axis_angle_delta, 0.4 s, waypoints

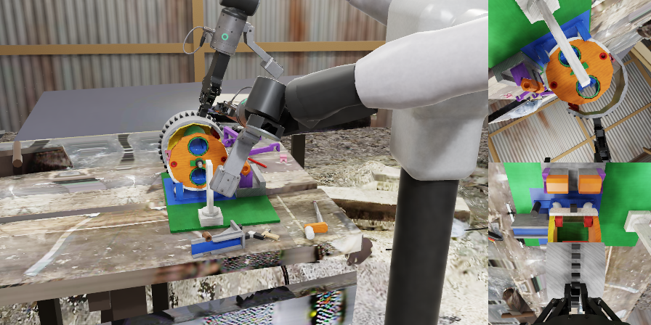R 506 -42 202, 35 3 -94, -14 99 -2, 11. L 436 65 217, 14 -94 -31, 90 0 44, 57. Camera 489 1137 531, -6 -93 -36, -100 6 0

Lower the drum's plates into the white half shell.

right position: -0.4 -0.2 0.0; rotation: 0.11 -0.98 0.19 2.3; gripper: 0.0
left position: 0.0 0.0 0.0; rotation: 0.69 -0.68 -0.24 0.3; gripper: 5.6
